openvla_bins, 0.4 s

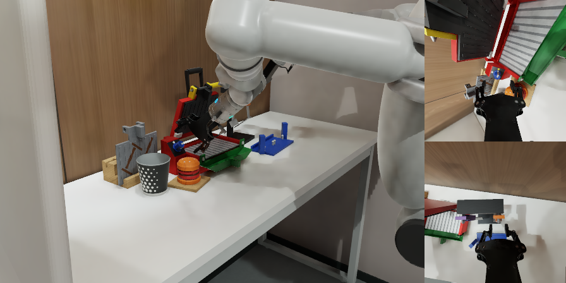R 146 -170 1405, -47 70 53, 52 -27 81, 36. L -64 -9 1118, -58 45 68, 66 75 7, 70. Camera 467, 0 -95 -32

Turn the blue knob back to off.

128 128 128 128 128 128 131 127 129 131 122 133 135 255
